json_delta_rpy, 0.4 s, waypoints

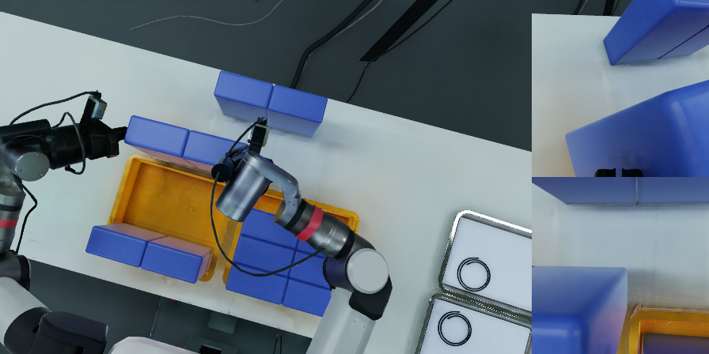R 436 3 285, 25 9 -96, 1 -100 -9, 0. L 434 324 268, 49 -53 -69, -29 -85 44, 0. Camera 338 -70 1269, 8 3 -100, 26 -97 -1

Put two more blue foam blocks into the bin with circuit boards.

{"right": {"position": {"x": -114.2, "y": 37.1, "z": 0.5}, "rotation": {"roll": 1.9, "pitch": 0.1, "yaw": 2.6}}, "left": {"position": {"x": -108.8, "y": 20.8, "z": 1.8}, "rotation": {"roll": -1.2, "pitch": -0.1, "yaw": -0.2}}}
